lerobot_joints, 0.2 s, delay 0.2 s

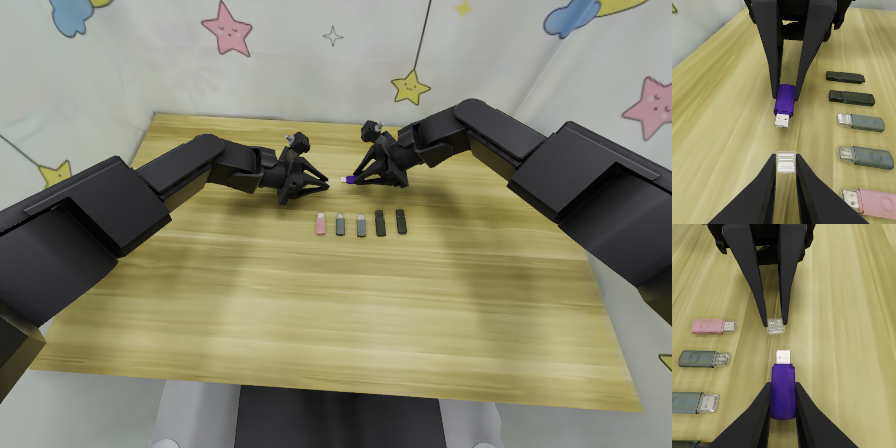R joints -49 20 57 -50 -23 63 10, 603 -44 49, 0 76 -65, 100 -1 0, 17. L joints 45 -22 -61 52 26 -53 4, 594 33 41, 11 -88 -46, -99 -13 1, 15. Torso joints 60. Base. Camera 217 23 547, 48 -3 -88, -3 -100 1
{"right_j1.pos": -48.8, "right_j2.pos": 19.8, "right_j3.pos": 56.8, "right_j4.pos": -49.7, "right_j5.pos": -22.9, "right_j6.pos": 63.3, "right_j7.pos": 10.0, "right_grip.pos": 17, "left_j1.pos": 44.5, "left_j2.pos": -22.1, "left_j3.pos": -60.9, "left_j4.pos": 52.0, "left_j5.pos": 26.1, "left_j6.pos": -53.2, "left_j7.pos": 4.1, "left_grip.pos": 15, "t1.pos": 60.0, "forward.pos": 0.0, "left.pos": 0.0, "turn_left.pos": 0.0}

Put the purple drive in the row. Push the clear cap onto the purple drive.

{"right_j1.pos": -48.8, "right_j2.pos": 19.5, "right_j3.pos": 56.8, "right_j4.pos": -49.7, "right_j5.pos": -22.9, "right_j6.pos": 63.3, "right_j7.pos": 10.0, "right_grip.pos": 0, "left_j1.pos": 44.8, "left_j2.pos": -22.1, "left_j3.pos": -61.1, "left_j4.pos": 52.0, "left_j5.pos": 26.1, "left_j6.pos": -53.1, "left_j7.pos": 4.1, "left_grip.pos": 0, "t1.pos": 60.0, "forward.pos": 0.0, "left.pos": 0.0, "turn_left.pos": 0.0}
